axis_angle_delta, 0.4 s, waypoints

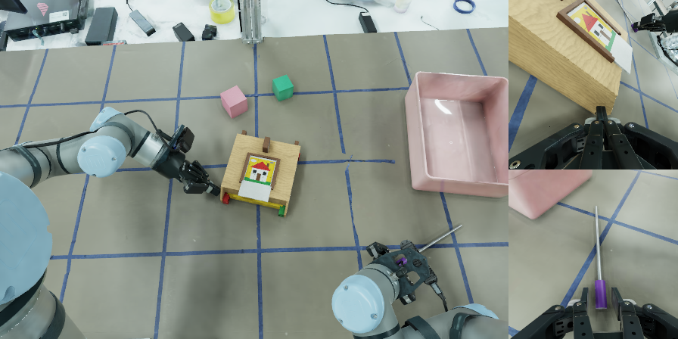R 269 -328 24, 29 -56 -78, -89 -45 0, 35. L 466 106 34, -35 -74 -57, -81 -6 58, 0. Camera 177 -20 801, 41 3 -91, -2 -100 -4

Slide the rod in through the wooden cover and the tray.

right position: 0.1 -0.4 -0.5; rotation: 0.48 0.82 -0.32 0.1; gripper: 3.5
left position: 0.0 0.0 0.0; rotation: -0.04 0.99 0.16 0.1; gripper: 0.0
